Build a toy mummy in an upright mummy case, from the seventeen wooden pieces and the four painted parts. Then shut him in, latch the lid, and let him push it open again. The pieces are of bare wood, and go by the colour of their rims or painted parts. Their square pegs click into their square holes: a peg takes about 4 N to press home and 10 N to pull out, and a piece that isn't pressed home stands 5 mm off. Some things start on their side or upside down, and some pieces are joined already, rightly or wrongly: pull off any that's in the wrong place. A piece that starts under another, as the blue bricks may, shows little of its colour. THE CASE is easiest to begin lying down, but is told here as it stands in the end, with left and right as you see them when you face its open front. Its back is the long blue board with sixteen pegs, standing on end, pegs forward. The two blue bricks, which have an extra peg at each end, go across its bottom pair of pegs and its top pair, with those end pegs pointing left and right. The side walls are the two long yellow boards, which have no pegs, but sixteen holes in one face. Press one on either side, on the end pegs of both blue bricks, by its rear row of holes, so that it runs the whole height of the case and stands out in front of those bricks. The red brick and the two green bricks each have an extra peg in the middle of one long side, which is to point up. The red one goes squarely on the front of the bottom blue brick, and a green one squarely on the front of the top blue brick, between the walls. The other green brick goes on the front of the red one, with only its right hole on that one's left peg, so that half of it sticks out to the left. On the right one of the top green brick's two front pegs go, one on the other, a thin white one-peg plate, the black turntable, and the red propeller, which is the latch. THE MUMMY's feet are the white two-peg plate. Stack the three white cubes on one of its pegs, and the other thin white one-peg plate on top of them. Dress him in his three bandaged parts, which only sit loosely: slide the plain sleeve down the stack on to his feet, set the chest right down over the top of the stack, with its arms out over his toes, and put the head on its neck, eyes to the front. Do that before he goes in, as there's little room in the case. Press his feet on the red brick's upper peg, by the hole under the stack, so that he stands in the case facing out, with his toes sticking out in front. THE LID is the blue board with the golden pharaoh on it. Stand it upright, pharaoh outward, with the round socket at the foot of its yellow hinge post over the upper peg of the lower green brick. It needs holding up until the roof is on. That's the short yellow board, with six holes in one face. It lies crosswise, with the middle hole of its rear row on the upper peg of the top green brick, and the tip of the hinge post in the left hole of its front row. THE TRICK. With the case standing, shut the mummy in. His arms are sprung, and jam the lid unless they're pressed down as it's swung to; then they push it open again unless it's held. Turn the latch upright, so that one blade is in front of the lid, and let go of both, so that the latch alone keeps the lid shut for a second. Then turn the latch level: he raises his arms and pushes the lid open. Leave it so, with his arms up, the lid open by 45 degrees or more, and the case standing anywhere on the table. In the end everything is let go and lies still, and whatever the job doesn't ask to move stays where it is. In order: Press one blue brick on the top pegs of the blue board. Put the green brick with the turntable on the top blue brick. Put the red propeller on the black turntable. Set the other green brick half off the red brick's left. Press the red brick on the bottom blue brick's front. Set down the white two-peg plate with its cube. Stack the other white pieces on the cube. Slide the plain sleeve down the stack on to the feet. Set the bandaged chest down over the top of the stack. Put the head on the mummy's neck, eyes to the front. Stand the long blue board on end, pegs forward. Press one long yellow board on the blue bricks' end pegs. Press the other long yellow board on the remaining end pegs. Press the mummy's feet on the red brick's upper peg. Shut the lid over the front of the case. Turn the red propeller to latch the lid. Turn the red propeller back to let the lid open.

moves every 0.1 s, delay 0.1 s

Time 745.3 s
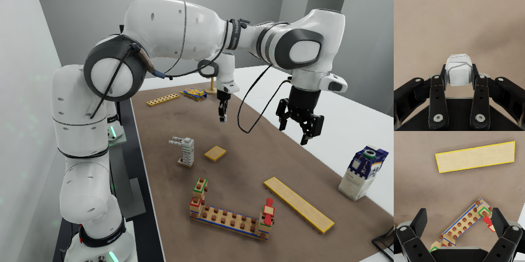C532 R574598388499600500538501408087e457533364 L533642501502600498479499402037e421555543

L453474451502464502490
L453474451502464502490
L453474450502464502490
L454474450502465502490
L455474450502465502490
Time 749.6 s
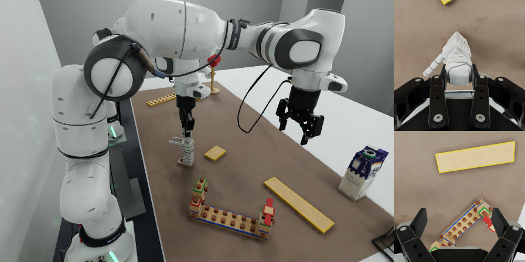C532 R574598388499600500538500408087e457533364 L489621434497600499527500404038e406547520

L506500505502541497490
L506500505502541497490
L506500505502540497490
L506500505502534497490
L506500505502528496490
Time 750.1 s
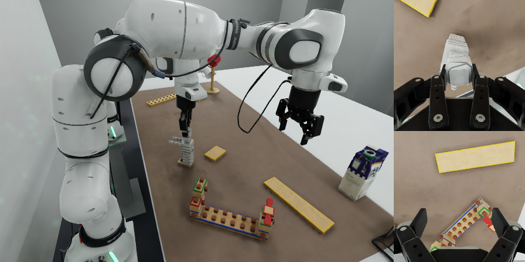C532 R574598388499600500538500408087e457533364 L489621434497600499476499403038e407548520

L506500505502519496490
L506499505502512497490
L506500505502508497490
L506500505502506497490
L506500504502505497490
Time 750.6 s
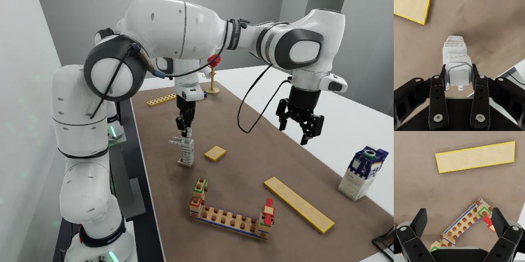C532 R574598388499600500538500408087e457533364 L489621434497600499464498407038e407548521

L505500504502505497490
L504500504502504497490
L503500503501502498490
L502500502
hold
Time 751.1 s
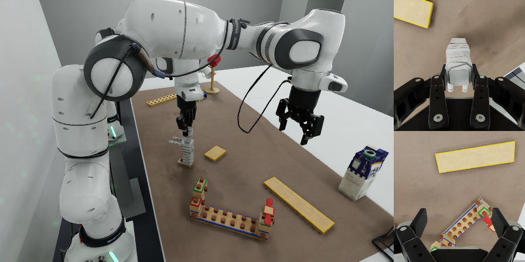C532 R574598388499600500538500408087e457533364 L490621435500600501460501408038e408548521

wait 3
L499504500
L498507501
L498507501500499499490
L499507501
L500506501
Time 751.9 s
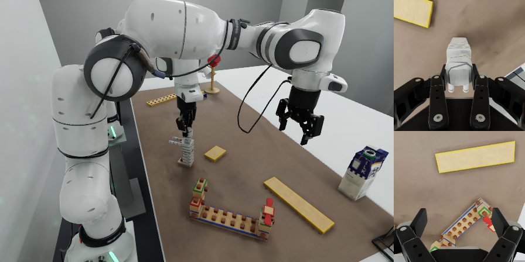C532 R574598388499600500538500408087e457533364 L490622435500600501460501408038e408548521

L500504501
L500502501
hold
hold
hold
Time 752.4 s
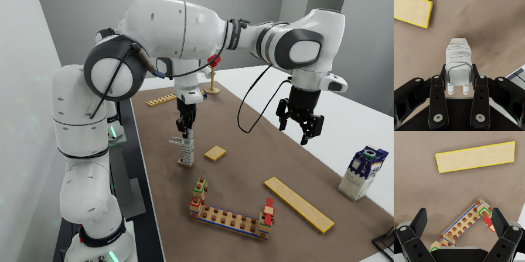C532 R574598388499600500538500408087e457533364 L490624435500600501460501408038e408548522

L499499502
L499498502
L499497502
L499497502
L499498502
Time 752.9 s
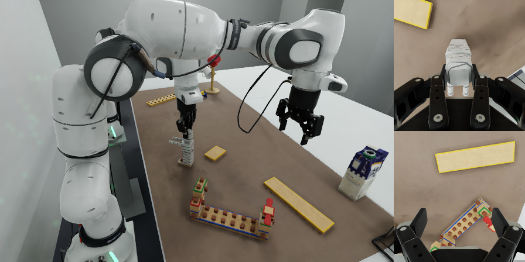C532 R574598388499600500538500408087e457533364 L490624435501600501461501408038e408548522

hold
hold
hold
hold
L501503499
